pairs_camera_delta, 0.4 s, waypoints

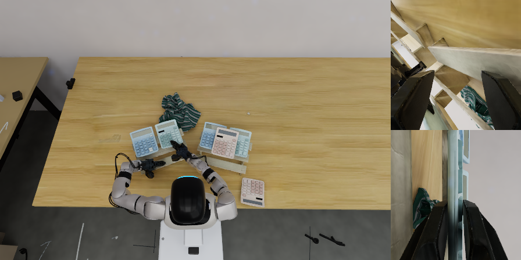R -130 69 1195, -74 -58 34, 0 -50 -86, 12. L -187 185 1199, 73 1 68, -67 14 73, 45. Camera 1192, 0 -51 -86

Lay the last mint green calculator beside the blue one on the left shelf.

R: position x=+0 y=+1 z=+1 rotation rx=+0.0 ry=-0.3 rz=-0.5 grip=+33 | L: position x=-3 y=+9 z=+6 rotation rx=-1.7 ry=-1.5 rz=+0.4 grip=+1
